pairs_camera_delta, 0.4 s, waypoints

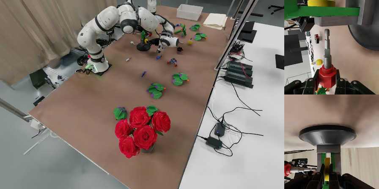R 62 -562 1386, -73 -27 63, -62 64 -45, 12. L 91 -677 1463, 85 52 9, -31 34 89, 33. Camera 866, -3 -60 -80

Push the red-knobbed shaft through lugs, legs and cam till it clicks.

R: position x=-2 y=-1 z=+1 rotation rx=-0.1 ry=-0.1 rz=+0.0 grip=-12 | L: position x=+0 y=+0 z=+2 rotation rx=+0.4 ry=-0.6 rz=-0.2 grip=-33
